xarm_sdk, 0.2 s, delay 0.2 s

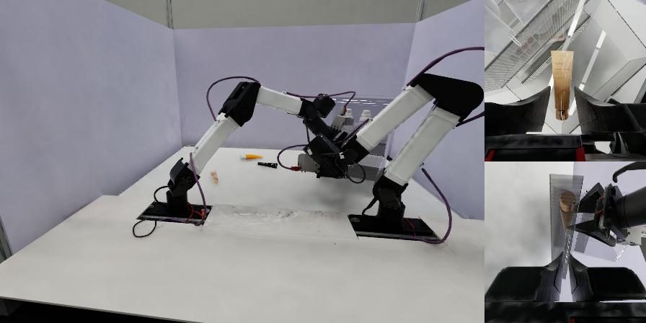R 219 -214 104, 95 -14 -27, 27 -1 96, 8. L 324 -210 102, 26 -69 -68, -93 -36 1, 50. Camera -674 9 403, 94 13 -32, 14 -99 0
right.set_servo_cartesian([219.5, -214.1, 103.5, 105.8, 1.7, 81.9])
right.set_gripper_position(83)
left.set_servo_cartesian([324.3, -210.3, 102.5, 179.0, -47.4, -68.0])
left.set_gripper_position(493)

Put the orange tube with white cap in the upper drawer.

right.set_servo_cartesian([219.5, -213.9, 103.6, 105.8, 1.7, 81.9])
right.set_gripper_position(0)
left.set_servo_cartesian([323.0, -174.4, 167.9, 177.3, -47.0, -66.4])
left.set_gripper_position(688)
